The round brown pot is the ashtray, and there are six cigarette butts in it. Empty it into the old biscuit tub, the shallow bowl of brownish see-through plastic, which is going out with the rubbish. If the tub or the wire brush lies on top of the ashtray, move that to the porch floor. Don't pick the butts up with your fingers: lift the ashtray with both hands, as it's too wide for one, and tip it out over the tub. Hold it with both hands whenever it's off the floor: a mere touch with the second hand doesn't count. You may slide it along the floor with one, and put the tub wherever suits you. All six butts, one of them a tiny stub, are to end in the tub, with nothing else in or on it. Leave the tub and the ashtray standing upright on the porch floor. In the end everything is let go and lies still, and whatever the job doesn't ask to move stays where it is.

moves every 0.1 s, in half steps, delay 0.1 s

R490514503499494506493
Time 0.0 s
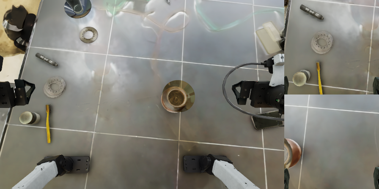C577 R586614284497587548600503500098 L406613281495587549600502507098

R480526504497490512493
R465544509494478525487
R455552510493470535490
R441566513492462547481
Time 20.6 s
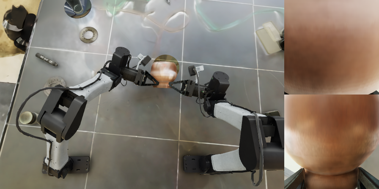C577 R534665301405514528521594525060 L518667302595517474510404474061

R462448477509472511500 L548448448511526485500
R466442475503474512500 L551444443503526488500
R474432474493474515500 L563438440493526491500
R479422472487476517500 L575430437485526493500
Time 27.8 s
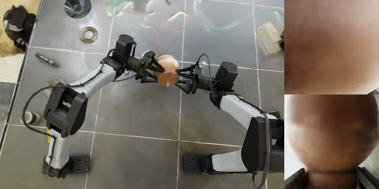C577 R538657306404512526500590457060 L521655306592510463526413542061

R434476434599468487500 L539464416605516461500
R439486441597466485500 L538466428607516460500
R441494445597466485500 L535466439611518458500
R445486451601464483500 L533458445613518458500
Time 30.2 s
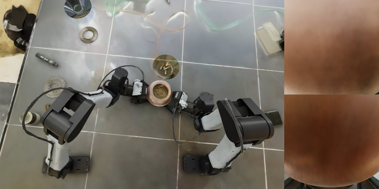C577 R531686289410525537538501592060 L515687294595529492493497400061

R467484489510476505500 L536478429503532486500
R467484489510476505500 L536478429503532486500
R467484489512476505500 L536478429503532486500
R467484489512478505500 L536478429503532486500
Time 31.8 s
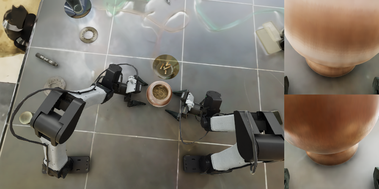C577 R540686284412533533540515591098 L505685295594534490495487401098

R568368472522504478500 L423368495523498510500
R554356493534502473500 L441368495527496514500
R545362514539502468500 L456380506531494513500
R535398513530502473500 L469408511527494512500
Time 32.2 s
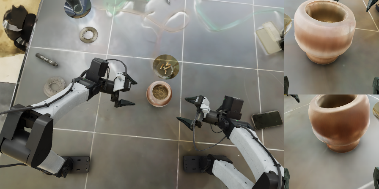C577 R549668275415542533544519588098 L494668292590542492498485401098

R531422513524504478500 L475428512523494510500
R523450514519504484500 L481454514518496504500
R518466517517502488500 L487470513516498501500
R513474515513502493500 L489478511512498499500
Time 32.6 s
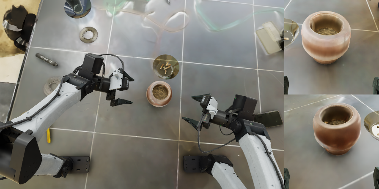C577 R551659274419546536546511588098 L492659292588548496500491400098

R511476515512502495500 L491478507510498499500
R511474515512502495500 L491478507510498497500
R509474515512502497500 L491476507510500497500
R507480511510502497500 L492480505508500497500
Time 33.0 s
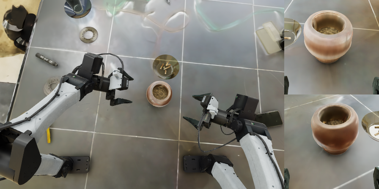C577 R552658275420547538546508588098 L491659293587548498501493400098

R505488506506502499500 L496486502506500497500
R502492504 L500492500
R500494502 L500496500
hold
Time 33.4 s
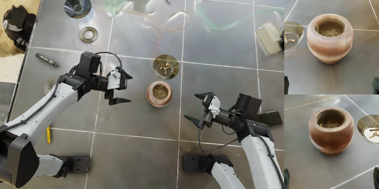C577 R553656276421547540547505588098 L490657293588548499501496400098

hold
hold
hold
hold
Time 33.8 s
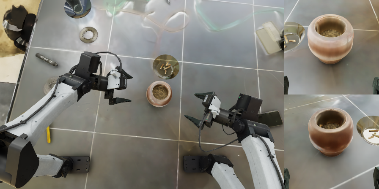C577 R553656276421547540547504588098 L490656293588548499501496400098

hold
hold
hold
hold
hold
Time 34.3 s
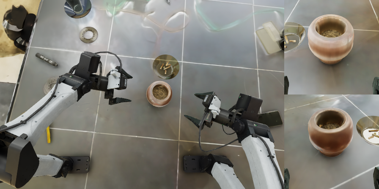C577 R553656276421547540547504588098 L490656293588548500501496400098

hold
hold
hold
hold
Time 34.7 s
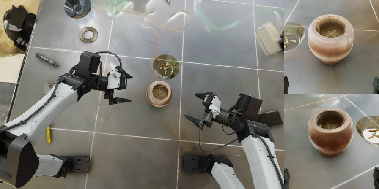C577 R553656276421547540547504588098 L490656293588547499501496400098

hold
hold
hold
hold
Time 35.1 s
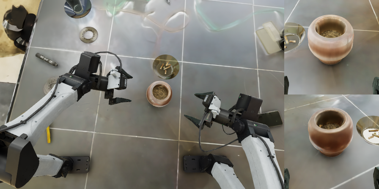C577 R553656276421547540547504588098 L490656293588547499501496400098

done
